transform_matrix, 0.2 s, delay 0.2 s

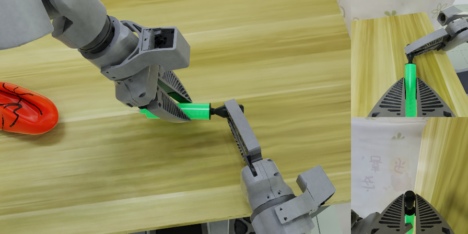R 337 -109 90, 96 25 -9, -6 -11 -99, 25. L 350 -24 88, -10 -48 -87, -99 14 4, 27. Camera 34 15 803, 39 -3 -92, -8 -100 0
right matrix: 0.258 -0.060 0.964 0.337 -0.961 -0.113 0.250 -0.109 0.094 -0.992 -0.087 0.090; gripper: 0.025
left matrix: -0.107 -0.989 -0.101 0.350 -0.865 0.143 -0.482 -0.024 0.491 0.036 -0.871 0.088; gripper: 0.027

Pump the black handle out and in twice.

right matrix: 0.261 -0.062 0.963 0.331 -0.961 -0.114 0.253 -0.149 0.094 -0.992 -0.089 0.095; gripper: 0.000
left matrix: -0.108 -0.989 -0.101 0.351 -0.865 0.143 -0.482 -0.024 0.491 0.035 -0.870 0.088; gripper: 0.000
